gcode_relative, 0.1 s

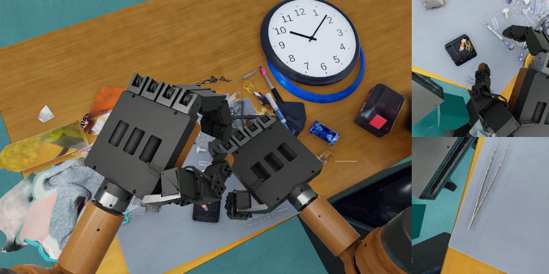R 566 8 46, -20 7 -98, -97 12 21, 81, tips -96 -66 155, -125 -151 154, -101 -171 151, -37 -90 43, -18 -109 36. L 588 58 252, -11 -71 -70, 99 -3 -13, 33, tips -96 78 145, -91 108 145, -68 125 143, -37 90 42, -19 109 35. Camera 444 150 760, 29 -12 -95, -10 -99 10

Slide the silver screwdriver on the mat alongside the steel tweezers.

T1 G91 G1 X0.2 Y-0.1 Z-5.7 A0.0 B0.0 C0.0 S80.9
T2 G91 G1 X0.0 Y0.0 Z0.0 A0.0 B0.0 C0.0 S32.5
